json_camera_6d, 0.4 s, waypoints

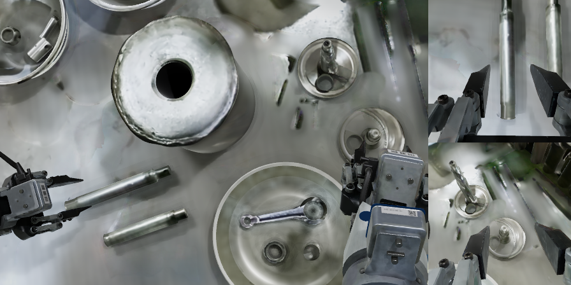R 208 9 664, 25 -56 79, 97 13 -22, 49. L -206 81 844, 64 -9 77, 32 94 -15, 42. Camera 880, -21 -9 -97
{"right": {"position": [0.208, 0.009, 0.664], "rotation": [-0.019, -0.816, -0.577, 0.968, 0.131, -0.216], "gripper": 0.049}, "left": {"position": [-0.206, 0.081, 0.844], "rotation": [0.704, -0.342, -0.622, 0.317, 0.936, -0.155], "gripper": 0.042}}

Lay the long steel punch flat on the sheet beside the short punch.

{"right": {"position": [0.208, 0.009, 0.664], "rotation": [-0.018, -0.817, -0.577, 0.968, 0.131, -0.216], "gripper": 0.050}, "left": {"position": [-0.236, 0.074, 0.796], "rotation": [0.699, -0.341, -0.628, 0.319, 0.935, -0.152], "gripper": 0.042}}
